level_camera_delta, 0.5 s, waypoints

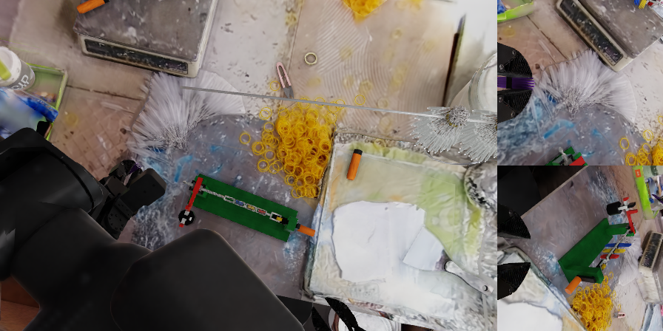R 163 1118 -136, -48 57 66, 81 0 59, 29. L -247 1041 157, 5 81 58, 60 44 -67, 15. Camera 1229, 0 99 16, 100 0 0

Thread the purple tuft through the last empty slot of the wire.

R500500500500500500501 L635488479520471443485
